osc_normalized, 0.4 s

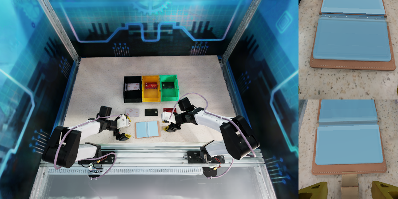R 174 -82 52, -6 75 -66, 100 6 -2, 40. L 163 130 30, 6 -80 -60, -100 -9 3, 90. Camera -166 0 942, 50 1 -86, 0 -100 -1

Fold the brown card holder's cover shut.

[-0.004, -0.002, -0.003, 0.000, 0.000, 0.000, 0.13, -0.002, 0.001, -0.001, 0.000, 0.000, 0.000, -0.94]
